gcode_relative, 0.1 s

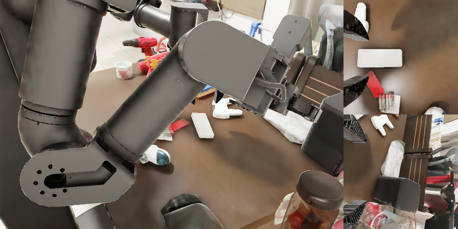R 374 -329 273, 78 23 -58, 26 -96 -3, 105. L 388 -14 115, -2 1 -100, -92 39 2, 72. Camera -109 -639 598, 41 71 -56, 86 -50 -1

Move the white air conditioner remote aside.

T2 G91 G1 X-0.9 Y-0.4 Z-8.4 A0.3 B0.9 C-0.2 S72.2
